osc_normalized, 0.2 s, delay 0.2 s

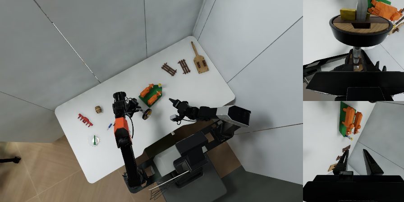R 313 -99 203, 75 24 -62, 48 45 75, 38. L 381 104 119, -14 -57 -81, 49 -75 45, 20. Camera 119 148 1462, 20 -10 -98, -46 -89 0

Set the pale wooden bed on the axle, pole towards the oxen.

[0.052, -0.140, -0.069, 0.140, 0.050, -0.174, -0.01, 0.022, 0.123, -0.106, 0.186, -0.045, -0.093, 1.00]
